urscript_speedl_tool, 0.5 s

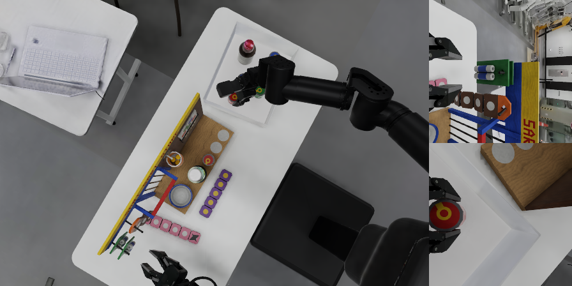R 80 1113 285, -32 94 -12, -35 0 93, 44. L -197 925 -277, -77 45 45, 51 -1 86, 40. Camera 1151, 0 100 9, 100 0 0

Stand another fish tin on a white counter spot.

speedl(in_tool([0.074, -0.032, -0.136, -0.29, 0.01, 0.78]), a=5) # right
rq_move(197) # right
speedl(in_tool([0.000, 0.000, 0.000, 0.00, 0.00, 0.00]), a=5) # left
rq_move(157) # left
